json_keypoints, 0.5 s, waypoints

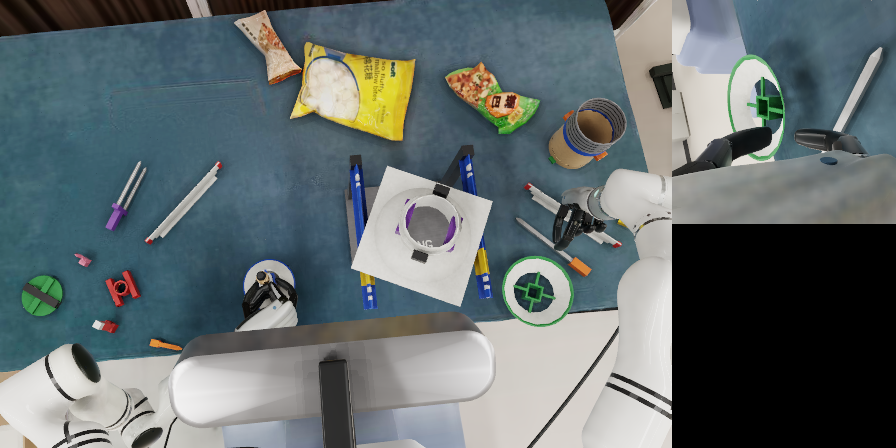R 355 -439 64, -60 46 -65, 61 -27 -75, 19, tips 2 101 116, -13 120 146, -18 69 92, -34 75 80, -50 77 69. L 342 103 82, 76 7 -65, 9 -100 0, 29, tips -1 97 119, 17 124 146, 20 69 88, 37 74 78, 53 78 69. Camera 199 -6 1119, 22 -3 -97, -11 -99 0
{"right": {"points": [427.1, -494.2, 142.9, 342.9, -434.1, 79.0, 366.4, -444.6, 50.0], "thumb": [1.9, 101.5, 116.0], "index": [-12.6, 119.8, 145.5], "middle": [-17.9, 69.4, 92.4], "ring": [-34.4, 74.8, 80.5], "little": [-50.5, 76.9, 68.9]}, "left": {"points": [251.2, 94.8, 159.4, 344.5, 78.8, 81.6, 340.0, 127.6, 81.6], "thumb": [-1.4, 97.0, 119.1], "index": [16.6, 124.2, 145.9], "middle": [20.5, 68.8, 87.6], "ring": [37.1, 73.9, 77.9], "little": [53.2, 77.6, 69.1]}}

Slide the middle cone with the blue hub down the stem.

{"right": {"points": [427.0, -494.4, 142.9, 343.4, -434.6, 78.4, 365.8, -444.6, 50.7], "thumb": [1.9, 101.4, 116.2], "index": [-12.6, 120.0, 145.6]}, "left": {"points": [249.1, 94.9, 161.2, 343.0, 70.9, 83.4, 337.0, 135.6, 83.4], "thumb": [-0.8, 94.9, 122.0], "index": [16.6, 128.7, 146.7]}}
